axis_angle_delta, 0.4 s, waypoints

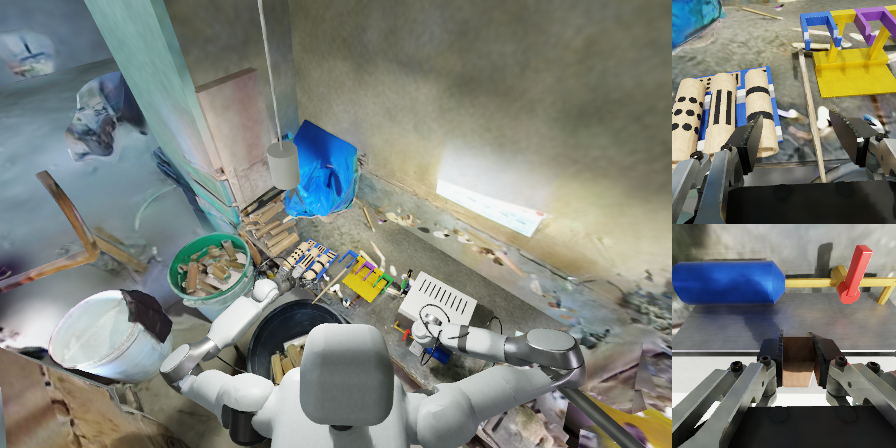R 365 -361 116, 37 -25 -89, 55 84 0, 24. L 603 151 165, 62 -50 -60, -62 -78 0, 60. Camera -110 18 1335, 67 2 -74, 4 -100 1

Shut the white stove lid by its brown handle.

right position: -0.2 0.4 0.0; rotation: 0.78 0.62 0.01 0.8; gripper: 3.8
left position: 0.0 0.0 0.0; gripper: 6.0
